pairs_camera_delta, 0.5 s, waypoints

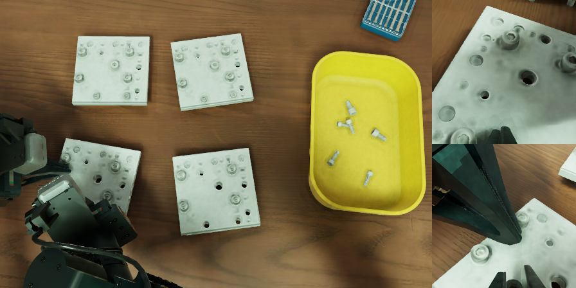R -190 73 640, -46 -54 70, 84 -52 15, 8. L -226 40 679, 78 10 62, 16 92 -36, 0. Camera 712, 2 -30 -95

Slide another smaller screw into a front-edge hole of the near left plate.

R: position x=-7 y=+9 z=-2 rotation rx=-0.8 ry=-1.4 rz=-2.3 grip=-6 | L: position x=-2 y=+8 z=+10 rotation rx=-1.8 ry=-1.5 rz=+1.5
